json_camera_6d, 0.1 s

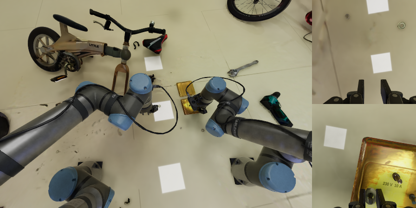R 272 29 837, -1 37 93, -35 -87 34, 18. L -58 49 697, -1 37 93, 100 -1 2, 26. Camera 817, 1 -37 -93
{"right": {"position": [0.272, 0.029, 0.837], "rotation": [-0.937, 0.320, -0.142, -0.349, -0.872, 0.344], "gripper": 0.018}, "left": {"position": [-0.058, 0.049, 0.697], "rotation": [-0.020, -0.929, 0.371, 1.000, -0.015, 0.018], "gripper": 0.026}}

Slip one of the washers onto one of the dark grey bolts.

{"right": {"position": [0.272, 0.028, 0.837], "rotation": [-0.937, 0.320, -0.142, -0.349, -0.871, 0.344], "gripper": 0.033}, "left": {"position": [-0.057, 0.049, 0.697], "rotation": [-0.021, -0.928, 0.372, 1.000, -0.015, 0.020], "gripper": 0.026}}
